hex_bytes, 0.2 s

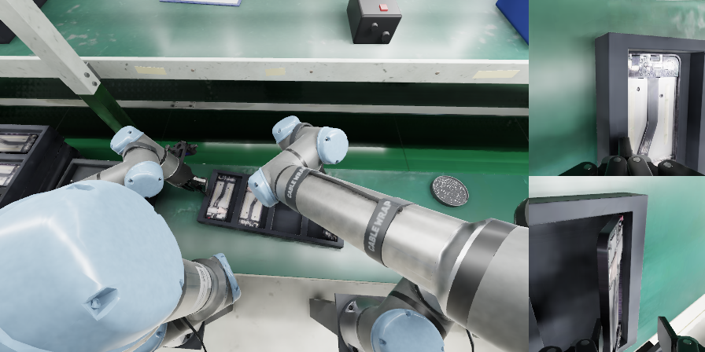R 189 678 229, 48 76 -43, 80 -59 -14, 50. L -228 712 305, 42 91 -8, 89 -42 -17, 0. Camera 762, -3 89 46, 100 3 0

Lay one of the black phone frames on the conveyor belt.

7F57BD8187F99BE7F5C2F800800800800800800FF5
